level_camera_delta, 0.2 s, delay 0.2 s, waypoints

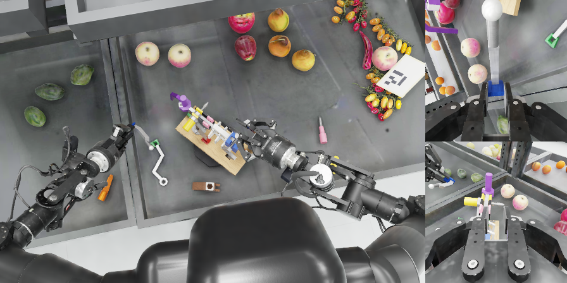R 66 1010 281, -73 36 59, 59 -10 80, 24. L -246 1110 294, 32 67 67, -29 75 -60, 22. Camera 1314, 0 97 23, 100 0 0

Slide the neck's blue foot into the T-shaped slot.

R384479500500498496501 L561454499504459440478
